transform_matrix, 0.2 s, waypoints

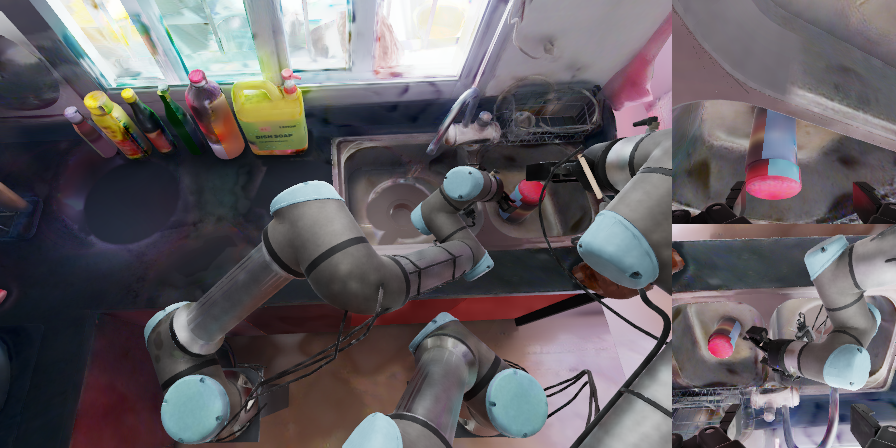R 373 -360 412, 46 2 -89, 1 100 3, 87. L 537 -445 49, 31 -63 -71, 89 45 -1, 87. Camera 38 22 987, 40 1 -92, -2 -100 -2
right matrix: -0.890 0.008 0.457 0.373 0.020 1.000 0.020 -0.360 -0.456 0.027 -0.889 0.412; gripper: 0.087
left matrix: -0.327 0.892 0.313 0.537 0.628 0.453 -0.633 -0.445 -0.706 -0.011 -0.708 0.049; gripper: 0.087

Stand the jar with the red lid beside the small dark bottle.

left matrix: -0.277 0.921 0.274 0.540 0.649 0.390 -0.653 -0.508 -0.708 -0.002 -0.706 0.040; gripper: 0.088
